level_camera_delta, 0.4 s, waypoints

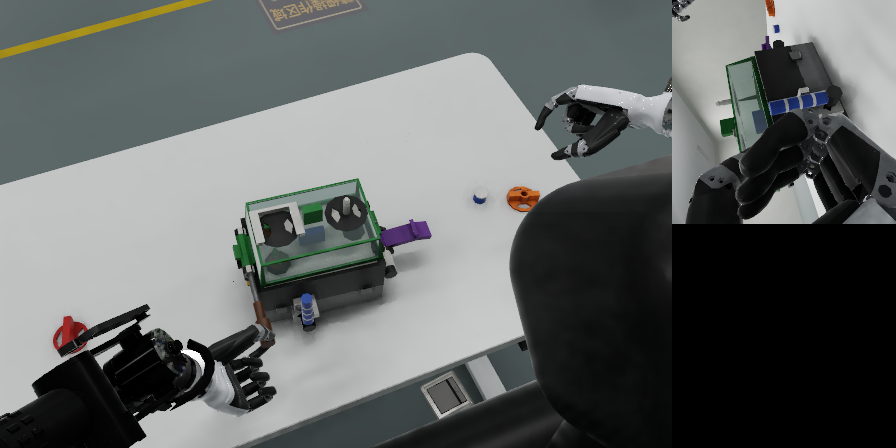R 302 726 634, -93 27 -23, -24 1 97, 49, tips -68 107 188, -74 177 204, -73 119 151, -92 124 140, -112 129 130. L -93 858 387, 50 23 83, -25 96 -11, 19, tips 49 117 185, 52 173 195, 53 126 143, 74 131 135, 94 134 126. Camera 968, 0 83 56, 100 0 0

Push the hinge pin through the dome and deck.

R500500500500500500504t500501500i500500500 L496498499499504501481t500500500i500500500
